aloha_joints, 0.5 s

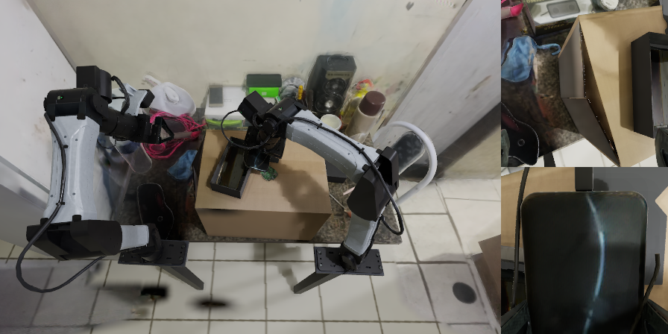R joints 49 105 101 -68 10 59, 292 -20 377, 33 12 -94, -17 -97 -19, 72. L joints 9 72 90 -85 26 14, 250 275 483, 41 -38 -83, -25 -92 29, 97. Camera -174 2 1039, 51 1 -86, 4 -100 1
[0.160, 1.258, 1.573, -1.483, 0.456, 0.248, 0.99, 0.850, 1.835, 1.766, -1.189, 0.167, 1.028, 0.73]

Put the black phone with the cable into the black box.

[0.160, 1.258, 1.573, -1.483, 0.456, 0.248, 1.00, 1.008, 1.873, 1.896, -1.173, 0.256, 1.263, 0.66]
